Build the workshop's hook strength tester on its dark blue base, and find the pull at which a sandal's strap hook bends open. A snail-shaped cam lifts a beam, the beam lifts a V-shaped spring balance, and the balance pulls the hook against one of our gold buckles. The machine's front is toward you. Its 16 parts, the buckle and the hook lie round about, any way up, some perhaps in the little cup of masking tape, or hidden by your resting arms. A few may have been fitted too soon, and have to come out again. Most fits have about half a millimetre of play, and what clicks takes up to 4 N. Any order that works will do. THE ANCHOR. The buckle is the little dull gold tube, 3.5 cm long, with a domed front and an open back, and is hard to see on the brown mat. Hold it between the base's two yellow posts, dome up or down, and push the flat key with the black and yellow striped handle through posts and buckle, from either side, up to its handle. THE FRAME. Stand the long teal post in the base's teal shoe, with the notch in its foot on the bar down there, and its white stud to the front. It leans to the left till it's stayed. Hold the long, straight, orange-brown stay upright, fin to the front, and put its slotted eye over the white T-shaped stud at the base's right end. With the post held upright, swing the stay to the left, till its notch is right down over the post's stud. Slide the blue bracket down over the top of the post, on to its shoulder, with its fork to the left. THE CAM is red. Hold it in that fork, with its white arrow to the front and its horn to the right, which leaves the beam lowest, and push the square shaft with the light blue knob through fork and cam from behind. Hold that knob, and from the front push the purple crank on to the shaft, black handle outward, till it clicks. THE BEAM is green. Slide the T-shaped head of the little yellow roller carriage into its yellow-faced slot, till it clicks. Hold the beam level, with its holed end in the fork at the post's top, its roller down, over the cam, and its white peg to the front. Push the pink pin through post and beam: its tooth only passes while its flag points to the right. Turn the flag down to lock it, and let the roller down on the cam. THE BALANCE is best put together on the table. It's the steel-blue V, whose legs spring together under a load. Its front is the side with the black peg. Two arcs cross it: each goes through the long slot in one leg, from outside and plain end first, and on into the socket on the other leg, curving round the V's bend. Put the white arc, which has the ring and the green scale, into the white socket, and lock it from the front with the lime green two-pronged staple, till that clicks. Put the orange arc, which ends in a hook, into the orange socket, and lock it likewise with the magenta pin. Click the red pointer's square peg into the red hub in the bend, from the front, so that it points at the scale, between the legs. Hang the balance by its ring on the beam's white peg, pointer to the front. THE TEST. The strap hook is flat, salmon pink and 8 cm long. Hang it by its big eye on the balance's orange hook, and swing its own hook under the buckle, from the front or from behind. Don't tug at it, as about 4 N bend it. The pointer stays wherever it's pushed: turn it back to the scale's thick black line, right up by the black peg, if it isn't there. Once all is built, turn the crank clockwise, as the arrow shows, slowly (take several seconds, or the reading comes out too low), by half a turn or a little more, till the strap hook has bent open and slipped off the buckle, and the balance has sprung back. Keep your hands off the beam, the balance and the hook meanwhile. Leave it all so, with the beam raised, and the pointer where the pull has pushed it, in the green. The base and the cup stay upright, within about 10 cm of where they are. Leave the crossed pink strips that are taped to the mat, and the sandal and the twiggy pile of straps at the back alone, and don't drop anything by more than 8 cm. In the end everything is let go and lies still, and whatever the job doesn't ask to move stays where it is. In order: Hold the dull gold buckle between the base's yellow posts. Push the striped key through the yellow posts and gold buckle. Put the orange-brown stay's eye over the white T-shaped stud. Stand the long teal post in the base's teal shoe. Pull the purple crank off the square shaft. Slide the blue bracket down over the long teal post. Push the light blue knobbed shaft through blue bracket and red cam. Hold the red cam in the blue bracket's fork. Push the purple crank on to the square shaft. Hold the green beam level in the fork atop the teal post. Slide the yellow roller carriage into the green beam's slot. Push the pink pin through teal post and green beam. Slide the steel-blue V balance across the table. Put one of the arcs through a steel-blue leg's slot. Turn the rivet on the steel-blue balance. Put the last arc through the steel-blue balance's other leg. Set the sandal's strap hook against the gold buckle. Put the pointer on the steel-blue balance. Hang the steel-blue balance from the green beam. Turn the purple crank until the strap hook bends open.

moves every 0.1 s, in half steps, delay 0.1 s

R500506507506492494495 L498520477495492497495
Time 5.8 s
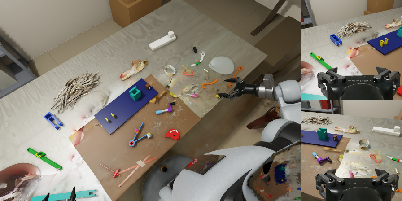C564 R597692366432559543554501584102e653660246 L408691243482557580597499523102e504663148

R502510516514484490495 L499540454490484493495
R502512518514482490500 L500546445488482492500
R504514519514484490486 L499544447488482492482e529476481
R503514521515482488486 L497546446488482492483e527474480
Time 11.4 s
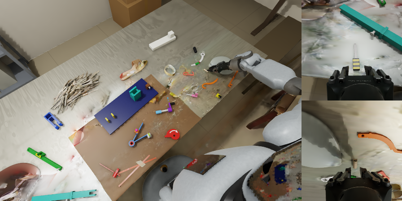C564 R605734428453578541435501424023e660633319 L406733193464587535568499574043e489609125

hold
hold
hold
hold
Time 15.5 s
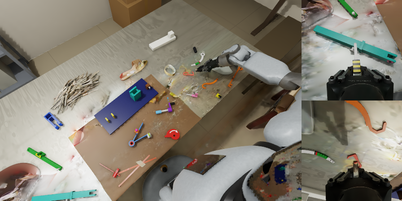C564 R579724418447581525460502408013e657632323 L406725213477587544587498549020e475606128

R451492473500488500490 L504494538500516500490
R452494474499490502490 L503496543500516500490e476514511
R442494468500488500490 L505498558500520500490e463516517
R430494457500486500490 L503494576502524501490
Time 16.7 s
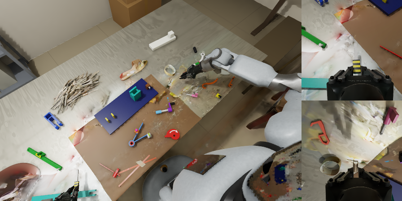C564 R548721400443581512482502402013e652637326 L410723246497587550599497511020e449607141

R451494473499490502490e486496517 L498500547502514501490
R454494475502490501490 L500500545499514502490
R444494469502488501490 L502502556499518502490
R430492457500486500490 L503496576502524501490
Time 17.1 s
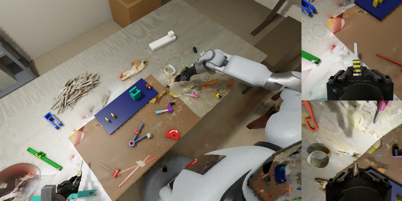C564 R538720394441581508490502401013e648638329 L411722257503587550600498498020e439606150

R452492471500490500490 L500502545500514500490
R452492474500490500490e481492521 L498502544499514502490
R446494470500488500490e475492527 L500504555499520502490
R434492462500486500490 L503500573502524501490
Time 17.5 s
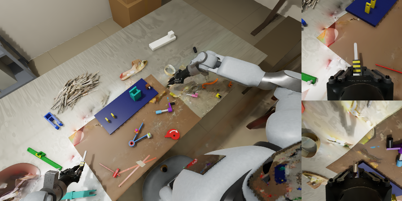C564 R527719388441581503497502400013e644639332 L413722269510586549599498484020e430603161

R454494472500490500490 L495502544502514501490
R454496472500490500490 L497504541499514502490
R446496470502490501490e470496524 L501506553497518501490
R431494460501486503490e462494530 L502500575502524501490
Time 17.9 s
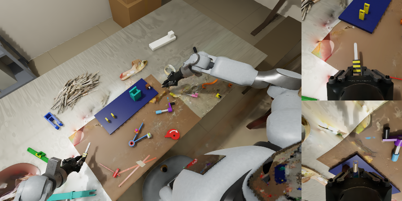C564 R517718382441581499504502400013e638641336 L414723280516586548596498472020e422601175

R455496474500490500490 L494502546502514501490
R454496475500490500490 L494506539499514502490
R447498471500488500490 L500508548499520502490
R433496459500486500490e453496529 L499504564501524503490
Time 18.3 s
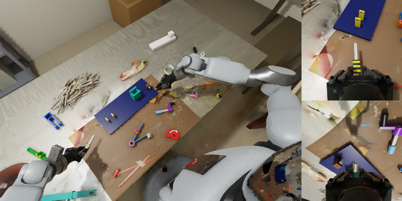C564 R507717375440580495512502401013e632640340 L416723291523586546591498459020e417599189

R457498475500492500490e468484524 L493504541501514503490
R458496480501492498490 L493508533500514500490
R448498474501488498490 L498512537500518500490
R432494461502486501490 L495512549501522503490
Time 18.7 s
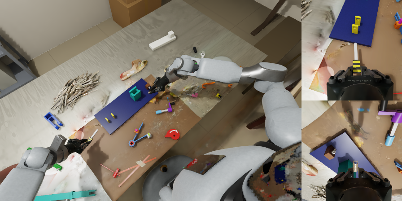C564 R497717369441580490519502402013e625640344 L417724300529586543585498447020e415599202

R456498476500492500490 L491508532501516503490
R457500477500492500490e460482522 L492510528501516503490e501496560
R448500474500488500490e450478525 L494514532499520502490e504498572
R435496465503484499490 L496514540501524503490
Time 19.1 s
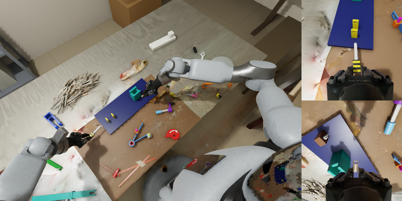C564 R486716363442580486526502404013e616640347 L418726307535586538576498435020e415599215

R455496478500490500490 L489510528501514503490
R457498477500492500490 L496508521499506502490
R450500475501490498490 L509504527500504500490
R433496459500486500490e433482516 L519502534502506501490e508492543
